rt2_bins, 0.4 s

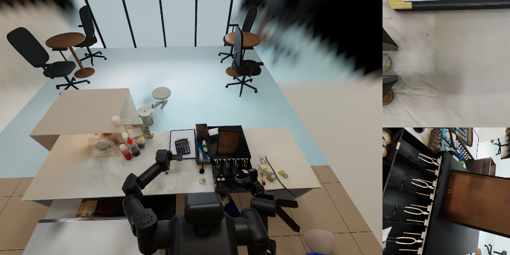R 366 -321 162, 81 23 -55, 28 -96 1, 107. L 513 217 20, 0 0 -100, -100 -1 0, 33. Camera -89 47 1243, 64 -2 -77, -4 -100 0

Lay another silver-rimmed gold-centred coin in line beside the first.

0 128 128 128 128 128 128 0 129 157 144 126 135 186 179
